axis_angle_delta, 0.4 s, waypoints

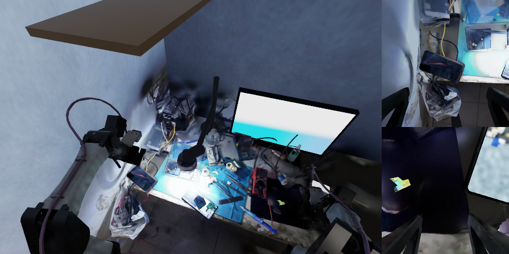R 196 -458 67, 37 -8 -93, -18 -98 2, 53. L 343 275 240, 39 -11 -91, -26 -96 0, 89. Camera -95 20 879, 69 2 -72, 2 -100 -1

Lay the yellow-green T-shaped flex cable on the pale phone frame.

right position: 3.6 6.0 -1.3; rotation: 0.07 0.15 0.99 20.8; gripper: 4.1
left position: 0.0 0.0 0.0; rotation: -0.29 -0.44 -0.85 0.1; gripper: 9.0
